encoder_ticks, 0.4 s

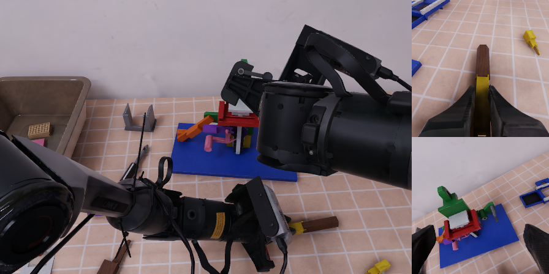R joints 52 97 -74 -59 56 109, 381 -80 223, 79 -13 -60, -36 -89 -28, 100. L joints -39 125 -58 56 -43 -26, 291 -101 23, 17 -85 -51, -98 -19 0, 15. Camera 14 18 543, 68 2 -73, -1 -100 -3
2642,3155,1202,1377,2689,3293,100,1607,3465,1393,2682,1563,1747,15

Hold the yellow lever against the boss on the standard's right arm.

2642,3155,1202,1377,2689,3293,100,1608,3473,1392,2680,1555,1753,5
